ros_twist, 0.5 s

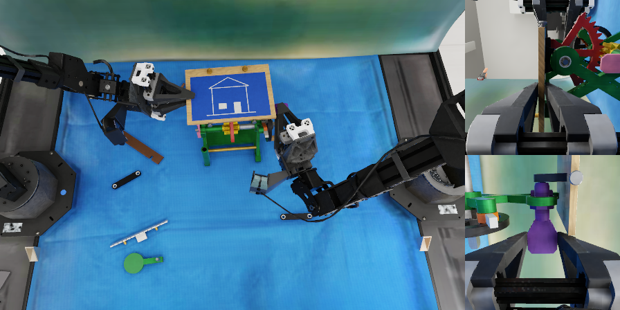R 117 -110 160, 95 31 1, -1 0 100, 31. L 148 83 185, -21 -98 3, 0 -3 -100, 6. Camera -207 3 771, 36 -1 -93, -3 -100 0

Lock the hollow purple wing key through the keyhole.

right_twist: {linear: {x: 0.003, y: -0.002, z: 0.008}, angular: {x: -0.02, y: 0.62, z: 0.00}}
right_gripper: {position: 0.019}
left_twist: {linear: {x: 0.000, y: 0.000, z: 0.000}, angular: {x: 0.00, y: 0.00, z: 0.00}}
left_gripper: {position: 0.000}
